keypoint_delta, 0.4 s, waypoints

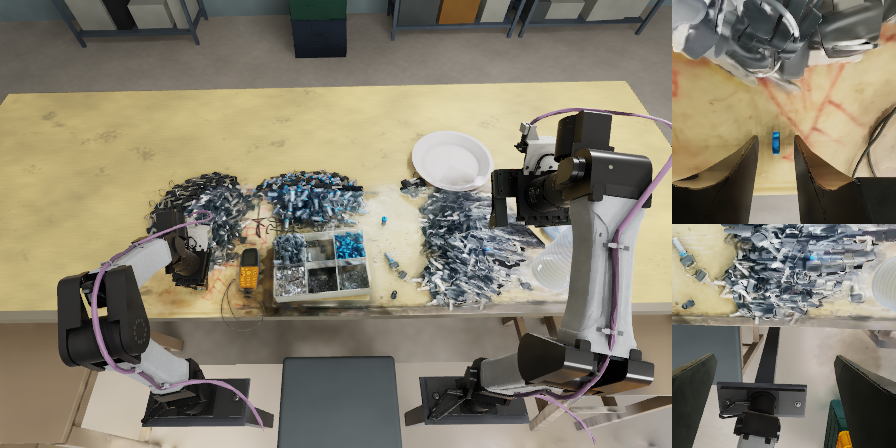R 335 580 364, -2 89 46, 100 1 2, 87. L -380 877 359, 1 97 23, 100 0 -6, 26. Camera 895, -2 85 53, 100 2 0

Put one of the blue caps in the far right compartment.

R500500500500499500500499500 L500502500496500499505500498
